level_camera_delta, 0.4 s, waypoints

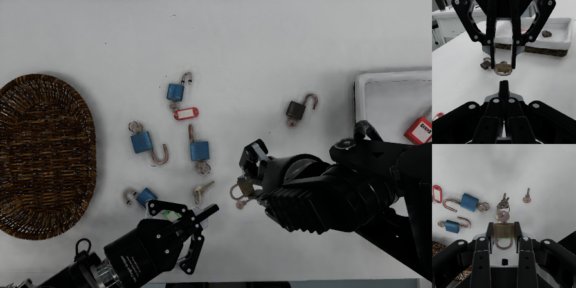R 42 580 1, -35 94 0, 47 18 -87, 29. L -22 572 -37, 81 31 50, 48 17 -86, 0. Camera 703, -2 99 12, 100 2 0

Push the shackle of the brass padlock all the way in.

R501500501494516500471 L500499502500500500514
